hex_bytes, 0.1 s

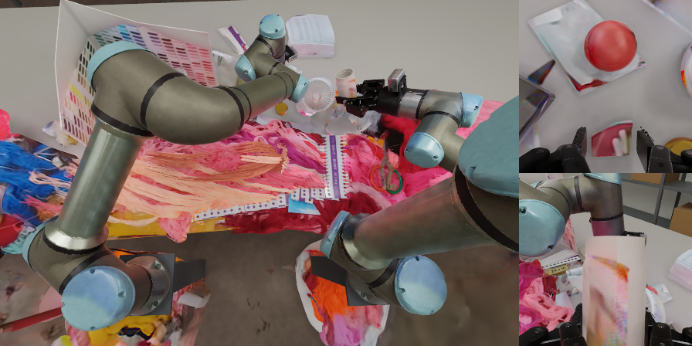R 281 609 466, -68 50 53, 62 0 79, 51. L 94 820 654, 15 98 9, 51 0 -86, 51. Camera 856, 3 95 32, 100 -3 0

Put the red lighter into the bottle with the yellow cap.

800800800800800800E007FF8137F788F81A5F66CD
